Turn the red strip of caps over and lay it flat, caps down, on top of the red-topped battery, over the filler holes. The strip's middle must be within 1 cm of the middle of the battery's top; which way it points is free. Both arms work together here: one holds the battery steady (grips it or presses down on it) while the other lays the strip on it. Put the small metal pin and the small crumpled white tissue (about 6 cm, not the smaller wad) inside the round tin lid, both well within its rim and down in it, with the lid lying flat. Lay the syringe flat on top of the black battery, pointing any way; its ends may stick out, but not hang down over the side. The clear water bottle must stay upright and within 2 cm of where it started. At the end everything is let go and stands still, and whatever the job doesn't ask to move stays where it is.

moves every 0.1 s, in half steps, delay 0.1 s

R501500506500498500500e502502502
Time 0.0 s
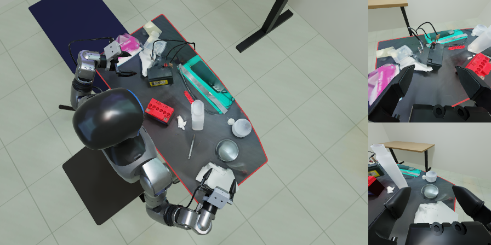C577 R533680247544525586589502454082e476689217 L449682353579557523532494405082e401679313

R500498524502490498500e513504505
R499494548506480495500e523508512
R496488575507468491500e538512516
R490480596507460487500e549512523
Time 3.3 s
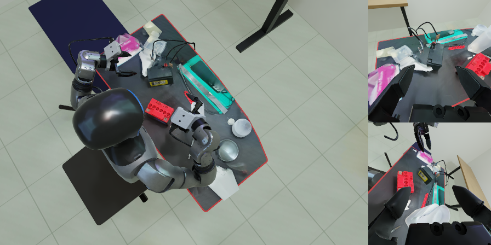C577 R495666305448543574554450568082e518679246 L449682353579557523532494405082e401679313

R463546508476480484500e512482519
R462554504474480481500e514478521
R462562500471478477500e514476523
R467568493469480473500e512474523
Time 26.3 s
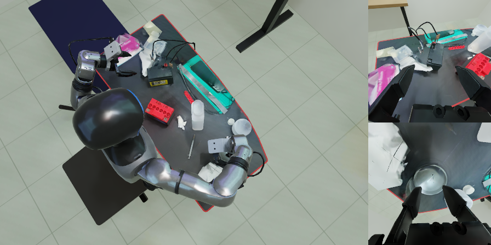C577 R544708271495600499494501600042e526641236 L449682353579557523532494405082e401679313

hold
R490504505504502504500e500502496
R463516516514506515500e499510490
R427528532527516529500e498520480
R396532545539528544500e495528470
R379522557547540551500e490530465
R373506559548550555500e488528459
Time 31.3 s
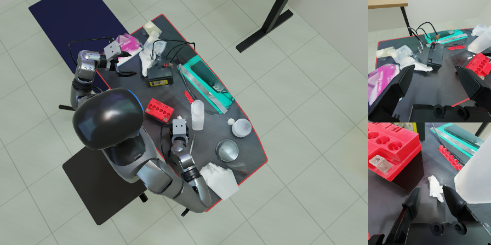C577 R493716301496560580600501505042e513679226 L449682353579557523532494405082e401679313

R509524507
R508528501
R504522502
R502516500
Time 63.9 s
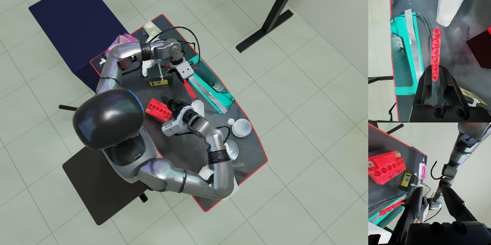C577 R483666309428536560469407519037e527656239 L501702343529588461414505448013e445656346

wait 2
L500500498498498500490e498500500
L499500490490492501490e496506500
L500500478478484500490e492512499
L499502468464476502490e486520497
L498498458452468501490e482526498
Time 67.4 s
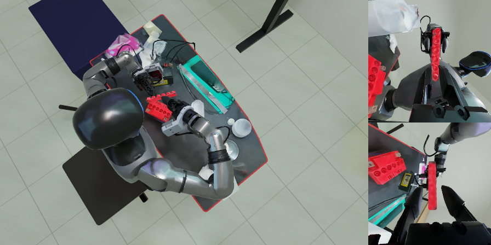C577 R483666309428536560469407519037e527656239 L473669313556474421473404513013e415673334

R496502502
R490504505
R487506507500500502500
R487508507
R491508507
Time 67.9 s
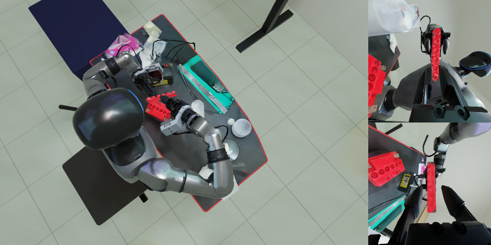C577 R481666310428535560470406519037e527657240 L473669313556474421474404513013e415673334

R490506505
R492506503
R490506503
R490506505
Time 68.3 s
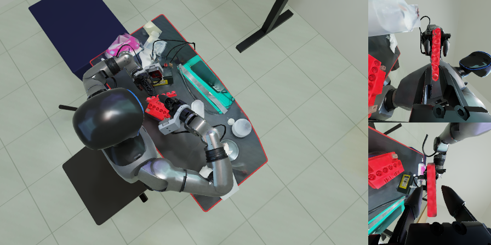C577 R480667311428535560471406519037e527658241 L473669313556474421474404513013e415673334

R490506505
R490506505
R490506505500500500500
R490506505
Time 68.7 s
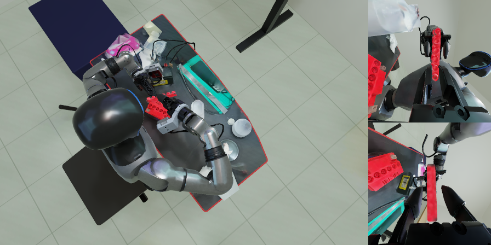C577 R478667312428535560471406519037e527658242 L473669313556474421474404513013e415673334

R490506505
R490506503
R492506503
R494506503500500498463
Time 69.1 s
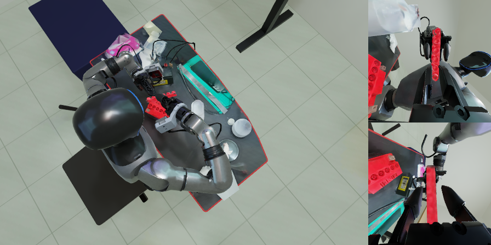C577 R477668312428534560472406519037e527659243 L473669313556474421474404513013e415673334

R496504500500500498463
R498504500500500498478
R498502500502498500487
R498502500502498500487
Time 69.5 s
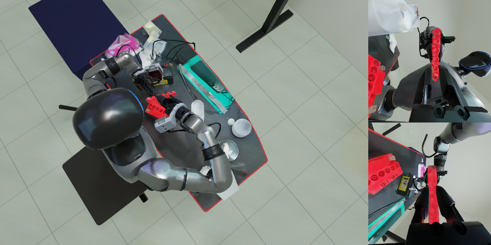C577 R477668313428535560472406520013e527660244 L473669313556473421474405514013e415673334

R498500500502498500487
hold
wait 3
L500502500500500500519
L500502500500500500519
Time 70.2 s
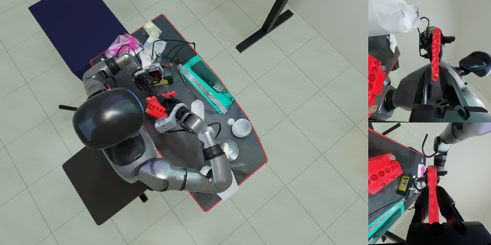C577 R477668313428534560472406519013e527660244 L473669313556474421474404513015e415673334

L500502500500500500514
hold
hold
hold
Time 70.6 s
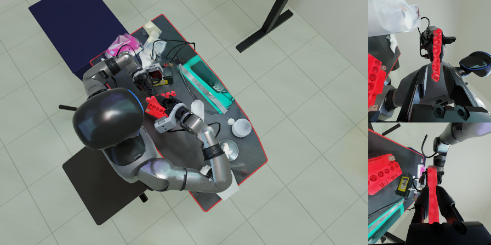C577 R476668313428534560472406519013e527660244 L473670313556474421474404513030e415673334

hold
R504500498 L493502511
R506498495 L488506519
R506498495 L483510528
R506496495 L483510528e491470513
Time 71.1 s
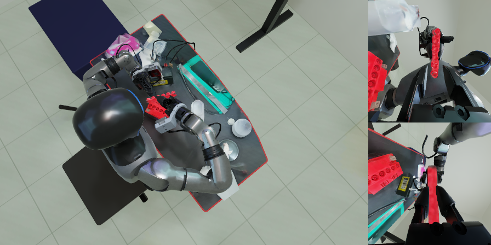C577 R477669312428534560471406519013e527660243 L472670315555473421473405514030e415673335

R502504498486508505490 L486518518518498498540e487462513
R500514500475516511490 L489528507531498493540
R494522501465520514490 L492530499539500488538
R494526501463520514490 L492530499545500487519
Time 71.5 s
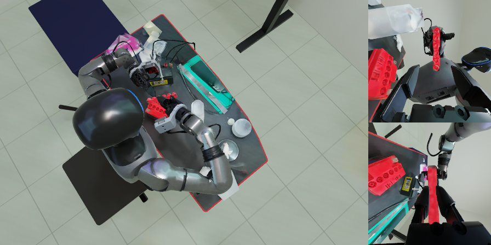C577 R477670312430538561475407528013e527659243 L469673318556480419472404504069e413669336

R492528503461518516490 L492528499547498487508
R492528503461518516490 L492530499547498487500
R492530503461518516490 L494530501547498487500
R494530501461518514490 L494530503547498487500
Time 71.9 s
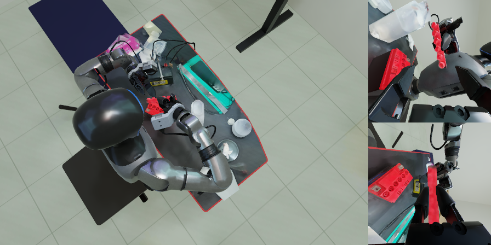C577 R476674313433545560487414550013e527660245 L467679317555498417466408480081e410667334

R492530501461518514490 L494528503549498487500e477478492
R492530501461518514490 L494528503549498487500e477476490
R492530501461518514490 L494528503549498487500
R494528501463520514490 L494526505547498487500
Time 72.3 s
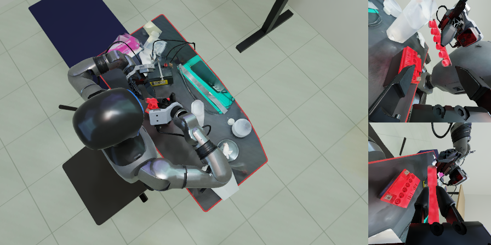C577 R475679313436552556500427569013e527660249 L466684317557516419461419457081e406664332

R492528499463520512490 L495526507549498487500
R492528499463520512490 L495528507549498487500
R492526499461520512490 L493528509549500487500
R494524499463520512490 L493526509547500489500
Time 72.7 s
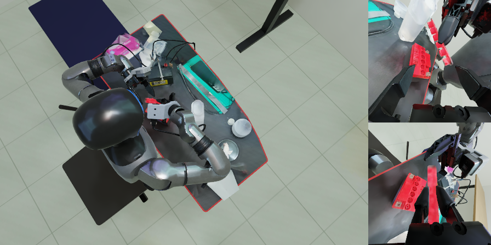C577 R473683314437559551514444582013e526661253 L464689318559533426457436437081e402663329

R498514500475514507490 L497516508533500493500
R500510502477514506490 L497514506531500493500
R498510502477514506490 L495516507533498493500
R498508500479514506490 L493518507529498493500
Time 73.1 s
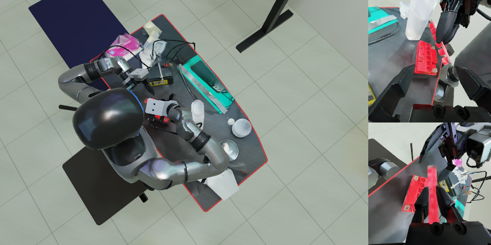C577 R472686313439564546524460589013e525661258 L463692318561545434454452425081e399663326

R500508500479514506490 L493516507529500493500
R500506500481514506490 L493516507530500495500
R498506502481514506490 L492516505530500495500
R500504502484510504490 L495510507524500496500
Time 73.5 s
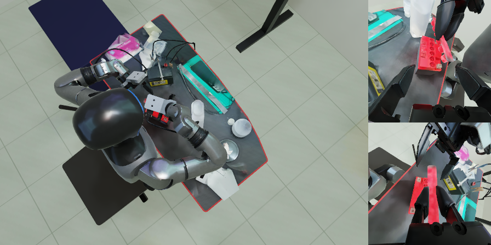C577 R471688313439568541532473591013e524662262 L462695319563553443453466418081e396663322

R498502502486508503490 L495510507520500496500
R498502500486510503490 L494510505520500496500
R498502500486510503490 L494512503520500496500
R500502500486510503490 L494512503520500498500
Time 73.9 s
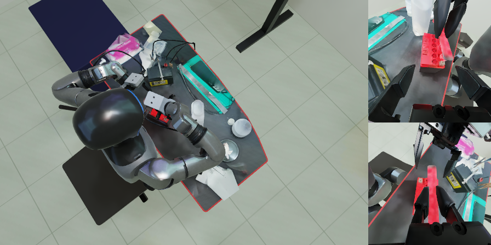C577 R470689313440570538538483591013e523662264 L461697320564557449453477415081e395663319

R500502502488508503490 L496510502520500498500
R500500502492504503490 L496506502514498499500
R500500502494504503490 L498506502510498497500
R500502500494504503490 L500508500510500499500
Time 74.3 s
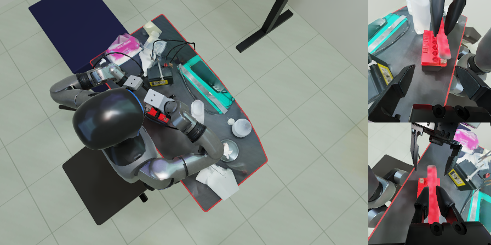C577 R470690313440572536542490590013e522663266 L460698320565560454452486413081e394663316

R498504500492504503490 L500510498512500499500e496490498
R498506500492506503490 L500512496510500499500
R498508500492506503490 L502512496510500499500
R500508500492506503490 L502512496510500499500
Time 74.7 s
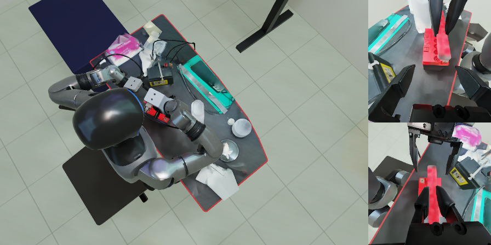C577 R469691313440572534544494590013e521663267 L461700320566562458453492412081e393662316

R500508500492506503490 L502512496510500499500
R498508500490504503490 L500512496510500499500
R498504500492504503490 L499508494508500499500
L497506494
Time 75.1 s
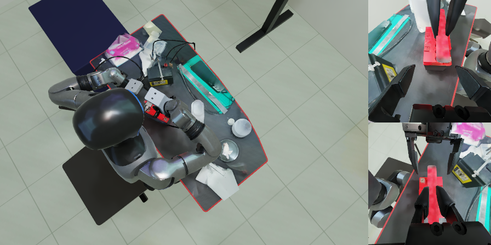C577 R469693313440573532547499588013e520664268 L461701320567564462453498412081e393663315

L498504496
L498504496
L498502496
L498502498
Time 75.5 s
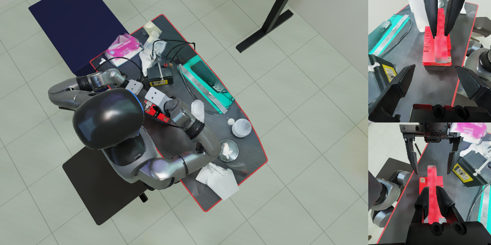C577 R469693313440574532548501588013e520664268 L461701320567564463453499412081e393663315

hold
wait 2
R504504498 L505508493
R508506497 L511514491
R510508497 L515516488
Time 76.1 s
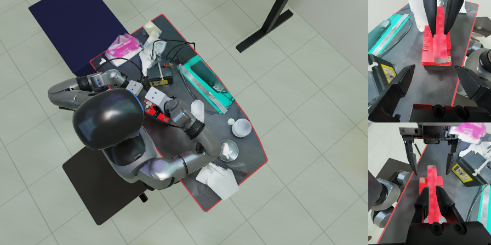C577 R470693313440573532548501588013e520664268 L462702319567564463453499412081e393663315

R508510495 L511516489
R506506499 L511514489
R502504500 L509514489
L509512491
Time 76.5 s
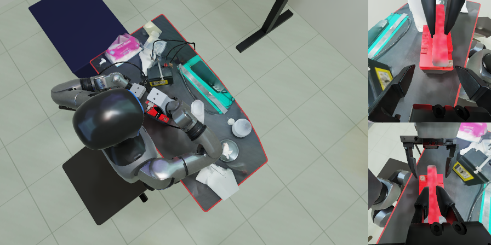C577 R470694313440573532548502588013e521664266 L464705317567564463453499412081e394665316

L509512491
L509510493e505498514
L507508493e505496514
L505506493
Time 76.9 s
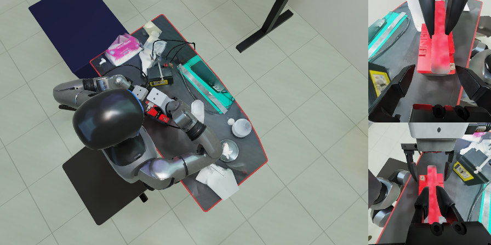C577 R471694313440573532548501588013e521664267 L465707316567565464453499412081e395666317

L506502495498500498467
L502500498500500500467
L502500500500500500480
L500500498500502500484
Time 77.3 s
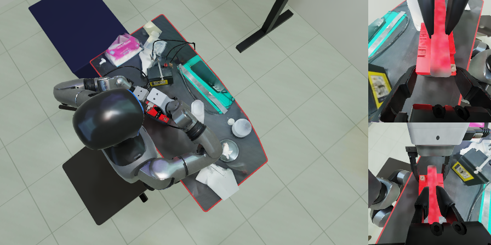C577 R471694313440573532548501588013e521664266 L466707316567565464453500412065e395666318

L500500498500502500484
L500500498500502500484
R500504500
R500506500
R502508500
R502508500
R500508500
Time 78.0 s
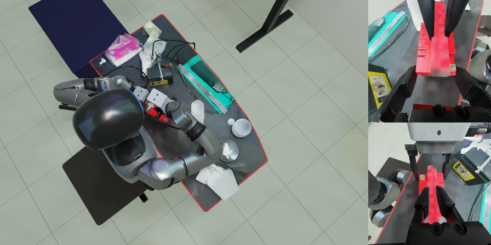C577 R471695312440573532548501588013e521665266 L466707316567565464453500412065e395666318

R500508500
R500510502
R500508502
R500508502 Le501488510
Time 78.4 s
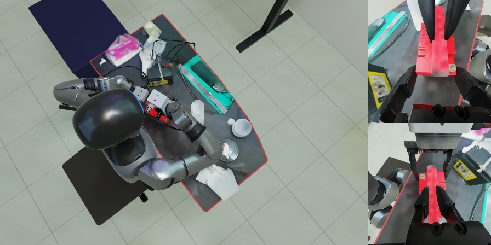C577 R471696312440573532548501588013e521666265 L466707316567565464453500412065e395665318

R500508500 Le501488510
R500510500
R500506502
R502504502
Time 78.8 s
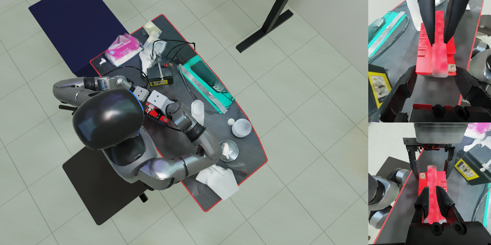C577 R470698312440573532547501588013e521666265 L466707316567565464453500412065e395664319

hold
hold
hold
R500502502
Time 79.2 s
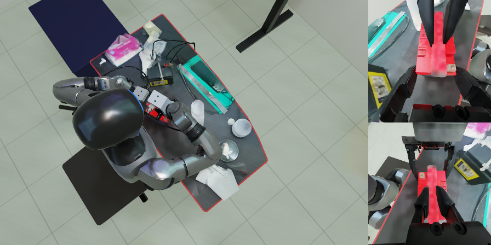C577 R471698312440573532548501588013e521666265 L466707316567565464453500412065e395664319

R500506500
R500504500500500502515
R500504500500498502515
R500502500500500500512
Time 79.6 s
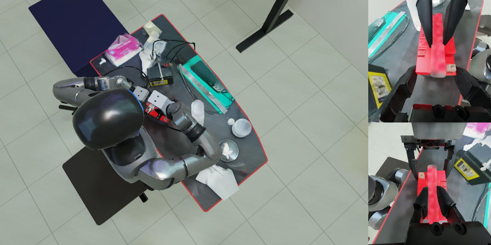C577 R471699312440573532548501588021e521667265 L466707316567565464453500412065e395664319

hold
hold
hold
hold
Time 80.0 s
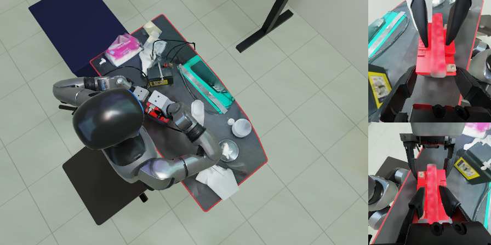C577 R471699312440573532548501588027e521666264 L466707316567565464453500412065e395664319

R513460491500498500518
R530422483500500500518
R544396461500496500540
R544392443500490498538
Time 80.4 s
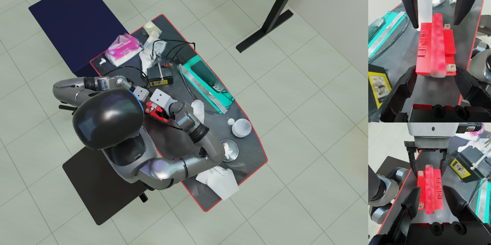C577 R475691311441574533548499588051e523662263 L466707316567565464453500412065e395664319

R526428457500492498524
R504466479500494502506
R495492494
hold
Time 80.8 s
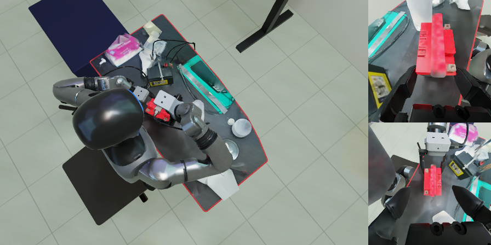C577 R479680305441574531544499590081e527654258 L466707316567565464453500412065e395664319

hold
hold
L502498500500500500518
L500500500500500500518
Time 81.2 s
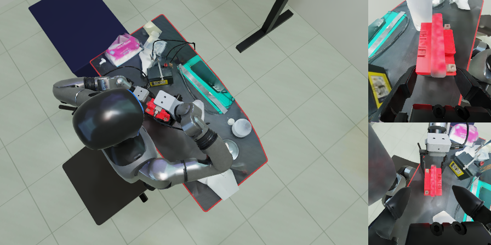C577 R479680305440574530544499590081e527654258 L466707316567565464453500412067e395664319

L500498500500500500513
hold
hold
hold
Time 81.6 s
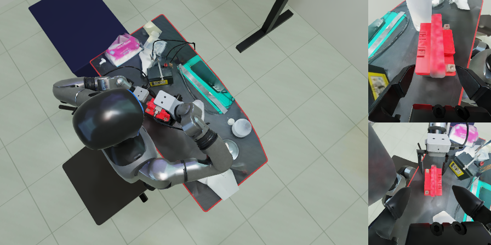C577 R479680305440574530544499590081e527654258 L466707316567565464452500412081e395664319

hold
L481458512
L460418522
L465408534495502490500
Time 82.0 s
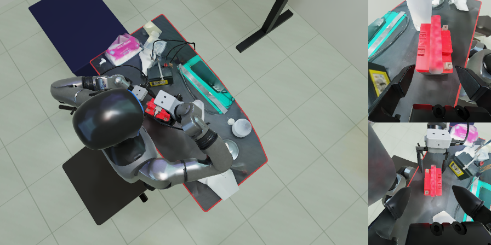C577 R479680305440574530544499590081e527654258 L463704316566566463453497412081e394662318

L484418542492504479500
L491434545485504475500
L486440544482504478500
L491460529488502485500
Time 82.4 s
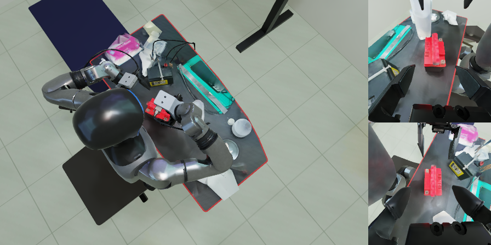C577 R479680305440574530544499590081e527654258 L459691322570556456450496414081e391657315

L496480517495500492500
L499494506
L499498506
L499498506
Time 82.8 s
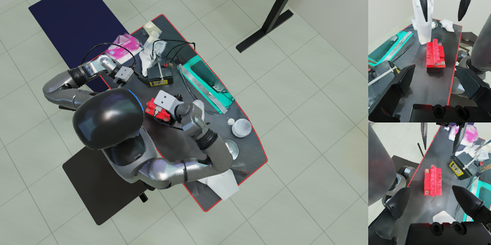C577 R479680305440574530544499590081e527654258 L458687324572552453448494414081e392658315

L501498506
L501498506
hold
hold
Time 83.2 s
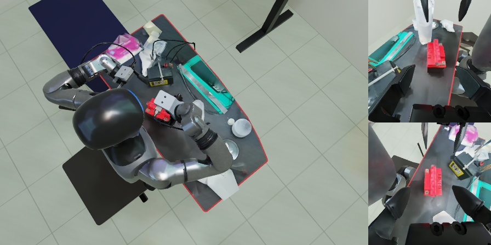C577 R479680305440574530544499590081e527654258 L458687325572551454449495414081e392658315

hold
hold
hold
hold
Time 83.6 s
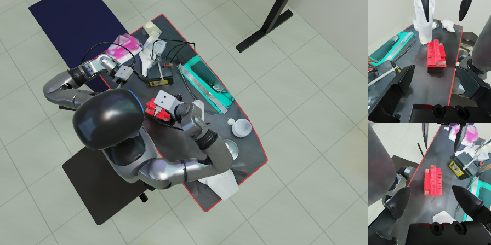C577 R479680305440574530544499590081e527654258 L458687325572551454449495414081e392658315

hold
hold
hold
hold
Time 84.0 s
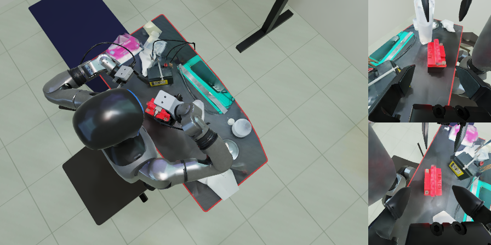C577 R479680305440574530544499590081e527654258 L458687325573551454449495414081e392658315

hold
hold
hold
hold
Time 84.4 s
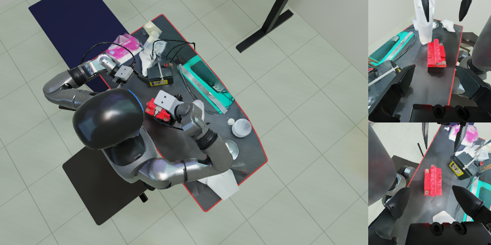C577 R479680305440574530544499590081e527654258 L458687325573551454449495414081e392658315

done
